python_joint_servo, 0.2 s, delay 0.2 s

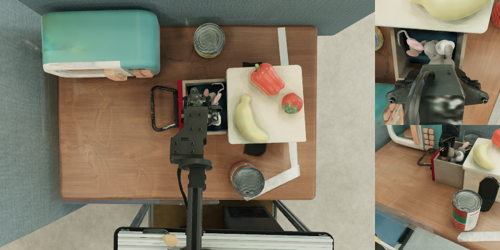R joints 1 16 6 1 66 83, 349 14 100, 0 1 -100, -99 -14 0, 41. Camera 349 14 769, -3 2 -100, 4 -100 -2
arm.servo_j([0.024, 0.271, 0.100, 0.023, 1.147, 1.454])
arm.gripper.move(0.041)

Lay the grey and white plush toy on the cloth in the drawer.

arm.servo_j([0.019, 0.315, 0.141, 0.018, 1.071, 1.485])
arm.gripper.move(0.028)
